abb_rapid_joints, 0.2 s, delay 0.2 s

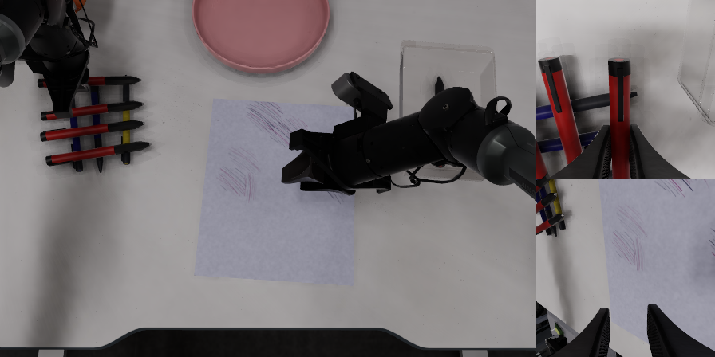R joints 21 109 -59 62 45 -22, 313 -45 93, 4 69 -72, -6 -72 -70, 26. L joints -3 133 -104 1 60 -99, 479 265 40, 9 1 -100, 99 6 10, 12. Camera -2 -4 864, 37 0 -93, 1 -100 0
T_ROB_R: MoveAbsJ [20.9,109.2,-59.5,62.1,45.2,-22.2], vmax, fine, tool0;
T_ROB_R: g_MoveTo 26.5;
T_ROB_L: MoveAbsJ [-3.1,133.0,-104.3,1.2,60.4,-99.4], vmax, fine, tool0;
T_ROB_L: g_MoveTo 11.8;

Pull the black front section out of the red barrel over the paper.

T_ROB_R: g_MoveTo 27.7;
T_ROB_L: MoveAbsJ [-8.5,122.2,-90.4,-0.6,48.9,-86.8], vmax, fine, tool0;
T_ROB_L: g_MoveTo 0.0;
